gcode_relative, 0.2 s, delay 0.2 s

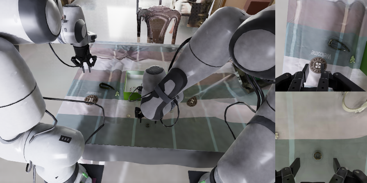R 306 -18 42, 1 0 -100, 0 -100 0, 74. L 538 345 179, 0 0 -100, 16 -99 0, 30. Camera -214 24 800, 70 2 -72, 6 -100 2

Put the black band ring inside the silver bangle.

T1 G91 G1 X-0.1 Y-0.6 Z-8.4 A0.0 B0.0 C0.0 S39.4
T2 G91 G1 X0.0 Y0.0 Z0.0 A0.0 B0.0 C0.0 S30.1
